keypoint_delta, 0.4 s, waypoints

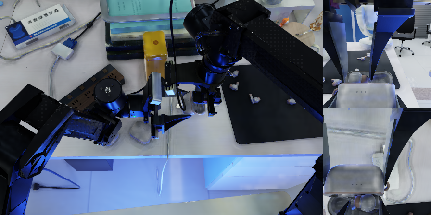R 105 565 307, -10 100 0, -1 0 100, 29. L 75 591 295, 100 -5 2, 2 -1 -100, 59. Camera 688, 2 90 44, 100 -3 0

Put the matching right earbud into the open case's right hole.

R544480502480501517502494528 L500500500499500540501500460
